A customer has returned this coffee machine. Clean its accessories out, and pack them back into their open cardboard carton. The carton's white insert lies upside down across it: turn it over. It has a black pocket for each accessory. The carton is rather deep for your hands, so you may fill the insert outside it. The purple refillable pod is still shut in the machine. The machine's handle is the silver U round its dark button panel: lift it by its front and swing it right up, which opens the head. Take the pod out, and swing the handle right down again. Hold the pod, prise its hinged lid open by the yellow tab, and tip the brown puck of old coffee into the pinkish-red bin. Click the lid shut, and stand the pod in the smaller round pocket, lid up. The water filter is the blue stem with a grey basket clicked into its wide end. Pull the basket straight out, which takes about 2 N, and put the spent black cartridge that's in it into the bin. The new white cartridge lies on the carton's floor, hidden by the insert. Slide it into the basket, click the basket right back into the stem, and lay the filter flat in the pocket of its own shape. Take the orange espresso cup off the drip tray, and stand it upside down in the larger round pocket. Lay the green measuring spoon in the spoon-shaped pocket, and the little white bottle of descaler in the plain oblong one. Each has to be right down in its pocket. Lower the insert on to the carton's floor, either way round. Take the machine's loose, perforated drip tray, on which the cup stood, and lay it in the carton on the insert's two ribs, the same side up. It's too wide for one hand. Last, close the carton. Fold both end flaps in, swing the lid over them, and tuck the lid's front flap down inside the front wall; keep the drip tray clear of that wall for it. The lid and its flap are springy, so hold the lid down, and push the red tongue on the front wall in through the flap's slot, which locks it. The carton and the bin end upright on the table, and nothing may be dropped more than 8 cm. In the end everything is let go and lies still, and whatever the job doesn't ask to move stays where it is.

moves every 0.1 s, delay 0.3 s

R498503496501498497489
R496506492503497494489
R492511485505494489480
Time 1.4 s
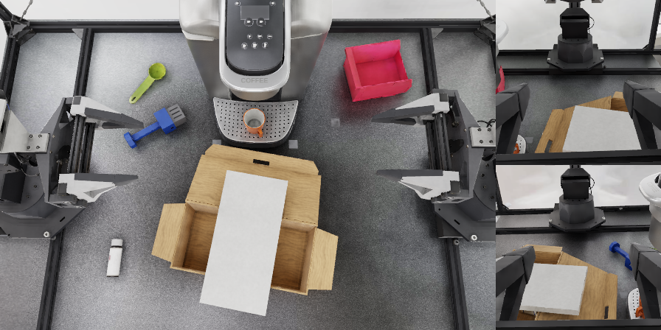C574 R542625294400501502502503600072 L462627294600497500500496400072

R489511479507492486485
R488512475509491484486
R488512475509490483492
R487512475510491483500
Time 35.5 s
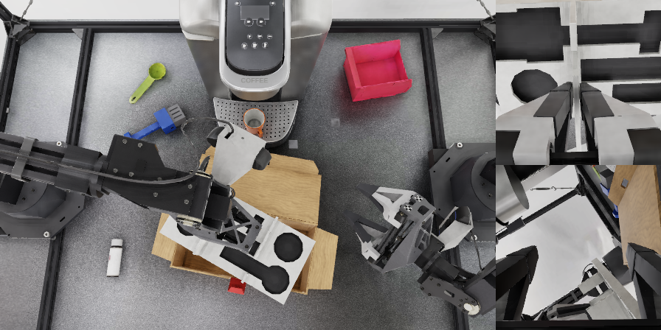C574 R544663288434531569482582446067 L484659273498600503585503447004

R510507527483510507500 L495513499500508499496
R508506523486509506500 L496511498500504499496
R506506517490507505500 L497508498
R505505514492506504500 L497507498
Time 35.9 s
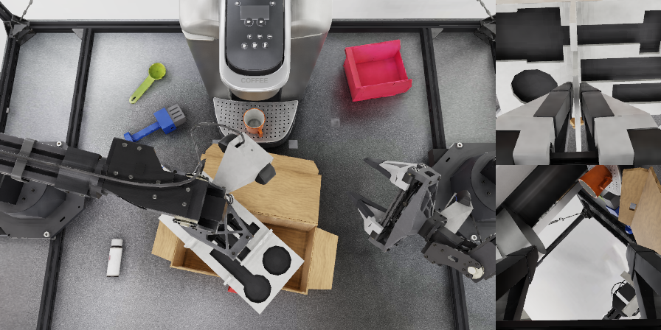C574 R548665298439541568468565432067 L483664274498600503574503433004

R504504512493506503500 L498506498
R504504510494505503500 L498506498
R503503509494505503500 L498505498
R503503507495504502500 L497505499
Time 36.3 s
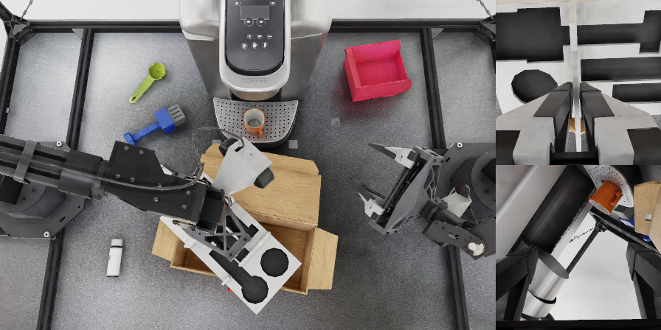C574 R550666303442545568458555427067 L483666274499600503574503433004

R503503508496504502500 L497504499
R503504508496504502500 L498503498
R502504507497504502500 L497503498
R501503504498502501500 L497503498
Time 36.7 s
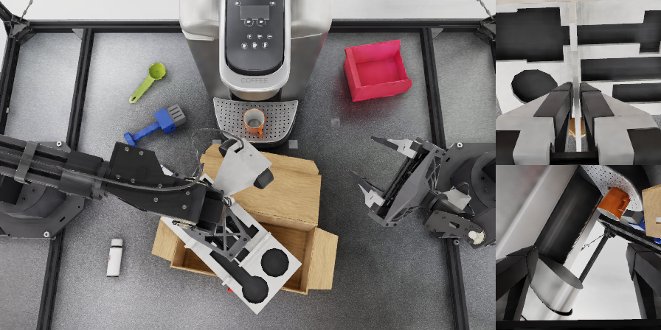C574 R551667306443547567453548426067 L483667274500600503574502433004

R500502501 L498502499
L498501499
L498502499
L498502499
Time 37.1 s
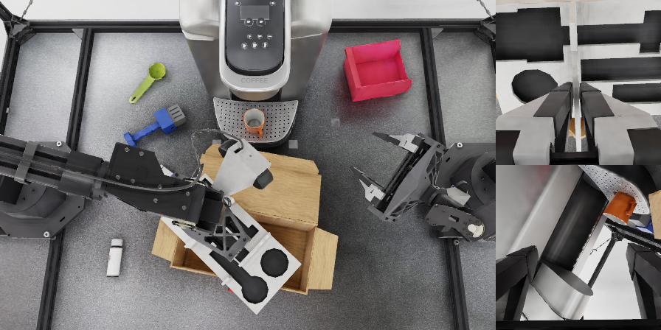C574 R551668307444548567450545426067 L482668274500600503574502433004

L498501498
L499501498
hold
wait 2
R501500500488511514500 L500500499500500501518
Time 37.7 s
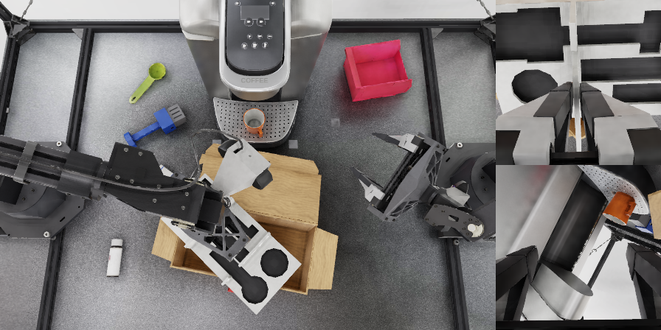C574 R551668307444548567450545426067 L482668274500600503574502432004

R500500500476521528500 L500500499500500500518
R500500500470526536500 L500500500500500500513
R501500501469527537500 L502500503
R500500500469527538500 L503499504
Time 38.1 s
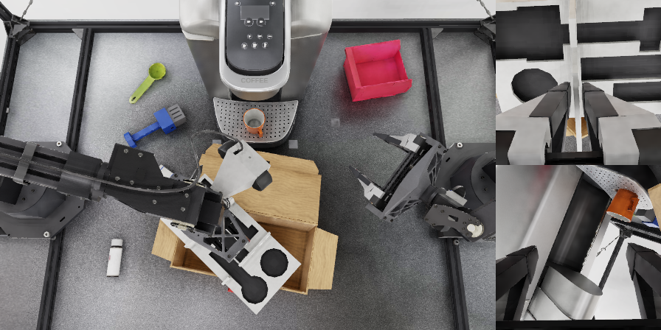C574 R551668307444549567435525428067 L481668273499600504572503431020

R500499500469528538500 L502499504
R500499499469528538500 L502489504
R500499500469528538500 L502479503
R500500499469526537500 L494468499499496497515
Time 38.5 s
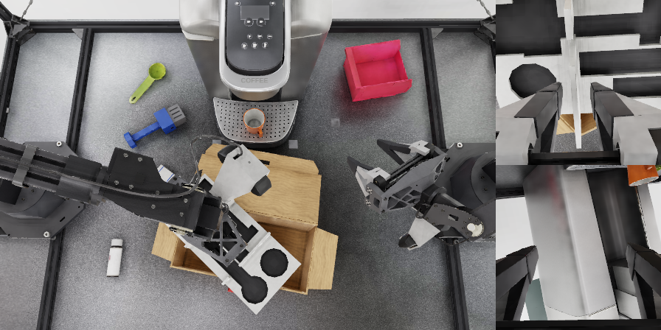C574 R551669307445549568417462459067 L481668273499600504572503431021

R500500499470526536500 L486461495498493494515
R500499499480517525500 L488467495498494494508
R500499499482515522500 L478480492497493494509
R500499498480517524500 L467492489496490494508
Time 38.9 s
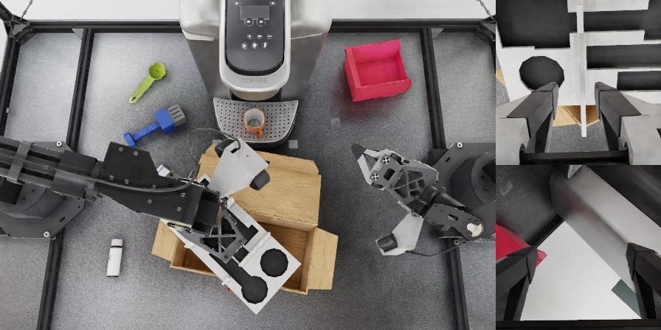C574 R551669307445549568441420510067 L480661274500600503576502435035

R499499498479518525500 L463495487496489494505
R499499498479517525500 L462501486496489495500
R499499498479518526500 L461508487496489497500
R499499498479518526500 L461512488496489497500
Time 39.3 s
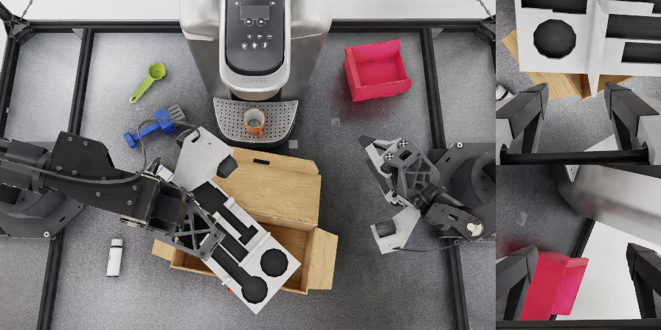C574 R551669307446549568472413540067 L470657271506600500583495444043

R499499498479518526500 L462515488496490497500
R499499498479518527500 L462517488496490498500
R499499498479518527500 L463519488496490499500
R499499498479518526500 L463521489496491500500
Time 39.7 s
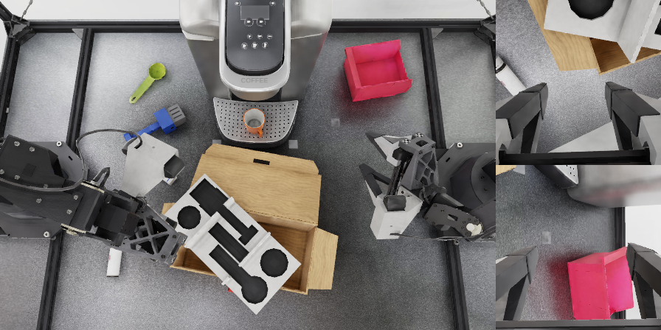C574 R550669307446549568512424564067 L457660267511599497590489458043

R499499498479518526500 L464524489496492502500
R499498497479518526500 L465526489496492502500
R499498497479518526500 L468529490498491504500
R499498497479517526500 L471531491500491505500
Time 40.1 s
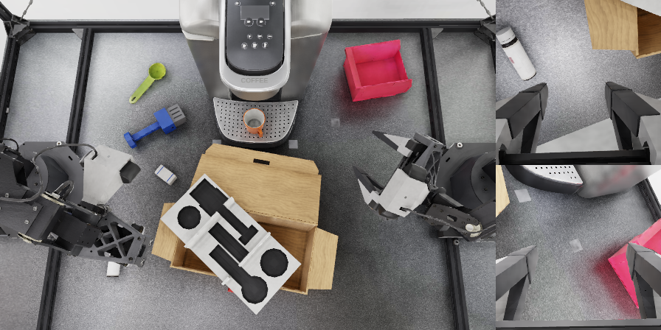C574 R550668307446549568551454573067 L445667264512599493595486470043

R498498497481515524500 L474531493501492506500
R498498497486511517500 L481524496501494505500
R498498497493505509500 L486523498502494505500
R498498496497501504500 L489521498503494505500
